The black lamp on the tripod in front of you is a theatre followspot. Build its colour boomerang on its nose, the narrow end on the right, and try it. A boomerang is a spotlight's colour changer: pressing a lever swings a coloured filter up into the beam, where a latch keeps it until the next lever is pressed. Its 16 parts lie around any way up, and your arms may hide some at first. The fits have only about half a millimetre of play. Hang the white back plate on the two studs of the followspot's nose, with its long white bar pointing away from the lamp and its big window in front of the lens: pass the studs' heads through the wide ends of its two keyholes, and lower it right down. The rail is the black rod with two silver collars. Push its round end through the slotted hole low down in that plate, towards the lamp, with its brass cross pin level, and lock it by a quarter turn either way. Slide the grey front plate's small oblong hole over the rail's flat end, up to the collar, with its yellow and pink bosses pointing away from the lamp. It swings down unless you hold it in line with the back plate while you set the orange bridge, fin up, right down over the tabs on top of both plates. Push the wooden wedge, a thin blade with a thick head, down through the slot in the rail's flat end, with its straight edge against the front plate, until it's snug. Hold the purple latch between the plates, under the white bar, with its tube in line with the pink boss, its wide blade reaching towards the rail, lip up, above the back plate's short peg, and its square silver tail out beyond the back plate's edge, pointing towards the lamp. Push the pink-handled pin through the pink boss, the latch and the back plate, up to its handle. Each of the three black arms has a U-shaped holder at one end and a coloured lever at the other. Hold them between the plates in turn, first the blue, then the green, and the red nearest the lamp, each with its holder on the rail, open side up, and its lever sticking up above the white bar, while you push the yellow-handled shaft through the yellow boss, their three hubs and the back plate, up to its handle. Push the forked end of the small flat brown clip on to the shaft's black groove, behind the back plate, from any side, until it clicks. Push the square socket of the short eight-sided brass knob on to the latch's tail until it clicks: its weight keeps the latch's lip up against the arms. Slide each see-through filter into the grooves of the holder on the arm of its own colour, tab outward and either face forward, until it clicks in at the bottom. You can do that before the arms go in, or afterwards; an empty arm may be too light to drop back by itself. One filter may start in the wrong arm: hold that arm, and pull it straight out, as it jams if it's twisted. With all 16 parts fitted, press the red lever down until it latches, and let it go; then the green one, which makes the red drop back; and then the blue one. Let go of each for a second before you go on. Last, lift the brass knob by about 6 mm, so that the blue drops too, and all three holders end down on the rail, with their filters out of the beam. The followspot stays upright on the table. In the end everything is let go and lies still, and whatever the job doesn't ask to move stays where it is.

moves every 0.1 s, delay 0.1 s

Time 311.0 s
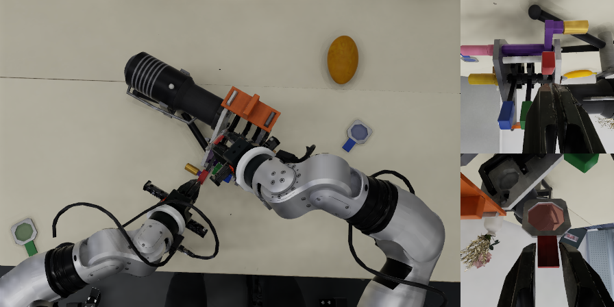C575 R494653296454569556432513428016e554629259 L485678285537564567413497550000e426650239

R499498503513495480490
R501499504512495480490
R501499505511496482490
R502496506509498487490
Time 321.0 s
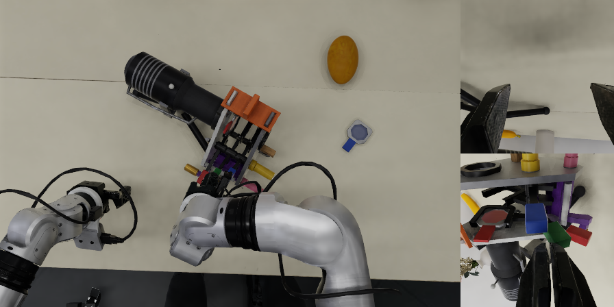C575 R492673286514576564461564434000e523617259 L441694285512590543401508511066e421637228

R500519495e490502497 L453508490494485503500
R501519497 L453507489494485503500
R502520498 L454506487495485502500
R503520500 L454507483494485502500
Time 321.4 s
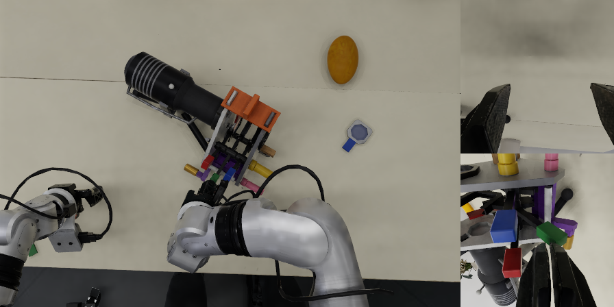C575 R490678283514576563460563433000e520618258 L426697283503592538400506494066e421636227

R503519501 L455506482494485502500
R502513502 L469503488496490502500
R502507502 L470503484496489502500
R503504503e497497498 L468504480496488501500
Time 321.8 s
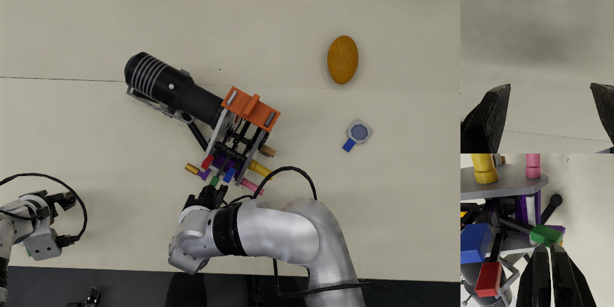C575 R490683282514577563460562433000e519621259 L414699279496594533402504479066e421635227

R503503503e497496497 L460504475495485501500
R504503503 L461504475496485501500
R504504501 L464504473495486501500
R503503501 L470504475496488501500
